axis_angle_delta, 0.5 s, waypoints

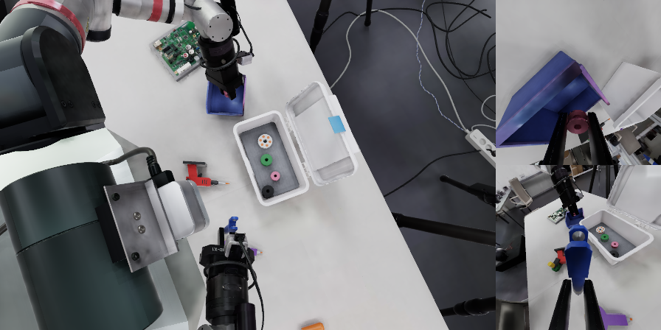R 111 -57 198, 28 77 -57, 83 -49 -26, 16. L 267 324 77, -5 -43 -90, 41 -83 37, 27. Camera 182 -23 918, 6 14 -99, 91 -40 0

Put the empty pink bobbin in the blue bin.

right position: 0.1 0.0 0.1; rotation: -0.71 0.64 -0.29 0.5; gripper: 0.0
left position: 0.1 0.6 -0.4; rotation: 0.74 -0.32 -0.59 1.5; gripper: 0.0
